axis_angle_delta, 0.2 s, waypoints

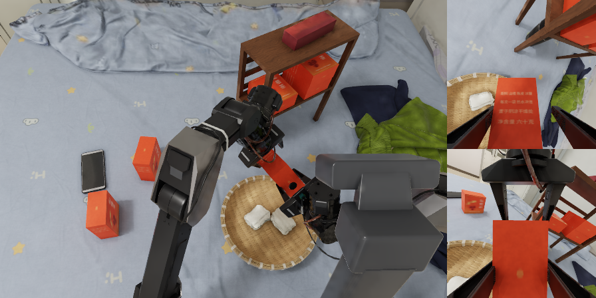R 318 -1 215, 85 26 -47, 48 -74 46, 49. L 386 40 227, 16 -44 -88, 49 -74 46, 71. Camera 0 194 876, 53 -4 -85, -4 -100 2

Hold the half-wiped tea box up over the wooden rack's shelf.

right position: 0.1 0.0 0.3; rotation: 0.90 -0.41 -0.14 0.9; gripper: 0.5
left position: 0.0 0.1 -0.1; rotation: 0.98 0.18 -0.07 0.7; gripper: 7.1
